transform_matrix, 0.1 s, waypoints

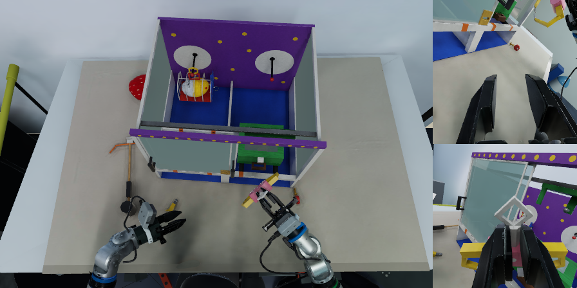R 267 -119 254, 73 65 20, 57 -75 33, 13. L 232 104 140, 42 -88 -24, -71 -48 52, 31. Camera 75 -10 1044, 39 1 -92, -2 -100 -1
right matrix: -0.362 0.574 0.734 0.267 0.123 -0.751 0.648 -0.119 0.924 0.325 0.201 0.254; gripper: 0.013
left matrix: 0.572 -0.705 0.419 0.232 0.051 -0.479 -0.876 0.104 0.818 0.523 -0.238 0.140; gripper: 0.031

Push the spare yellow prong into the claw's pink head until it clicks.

right matrix: -0.295 0.509 0.809 0.272 0.125 -0.819 0.560 -0.130 0.947 0.267 0.178 0.268; gripper: 0.000
left matrix: 0.503 -0.698 0.510 0.233 0.034 -0.574 -0.818 0.119 0.864 0.429 -0.264 0.146; gripper: 0.032
